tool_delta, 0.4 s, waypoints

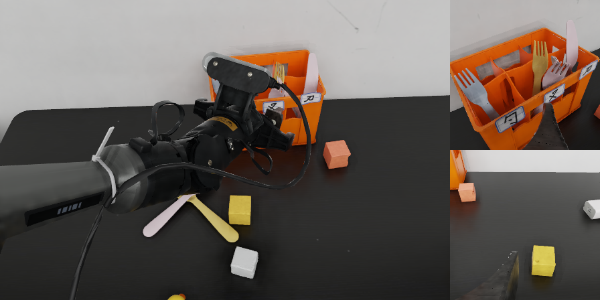R 353 432 157, 10 38 92, 100 -5 -9, 100. L 39 394 421, 44 42 80, 87 5 -50, 46. Camera 558, -3 75 66, 100 4 0

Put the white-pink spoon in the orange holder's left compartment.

R500500500 L452469474489467506512
